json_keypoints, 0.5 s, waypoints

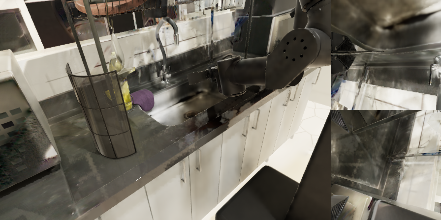R 264 -452 278, 75 30 -60, 38 -93 1, 103. L 345 85 93, 72 -57 -38, 41 -9 91, 4. Camera -272 788 462, 71 -47 -53, -60 -80 -10
{"right": {"points": [174.8, -487.1, 349.7, 241.0, -394.7, 277.3, 287.6, -508.5, 279.0]}, "left": {"points": [257.9, 154.3, 138.8, 349.6, 84.3, 103.5, 339.8, 86.5, 81.8]}}

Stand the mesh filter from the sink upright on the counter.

{"left": {"points": [256.6, 153.1, 140.5, 347.2, 82.8, 104.1, 339.1, 84.5, 85.9]}}
